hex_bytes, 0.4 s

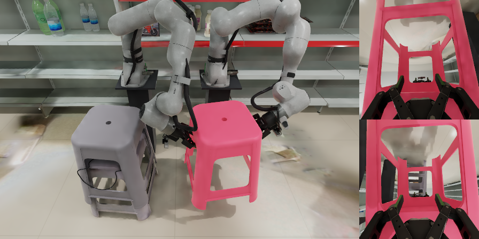R 357 808 849, -78 61 -11, 13 -1 -99, 86. L 89 823 809, 77 63 7, -10 2 99, 86. Camera 1349, 0 64 77, 100 0 0

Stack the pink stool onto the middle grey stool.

34580562B8367DD8220004D283E4158337DF825000
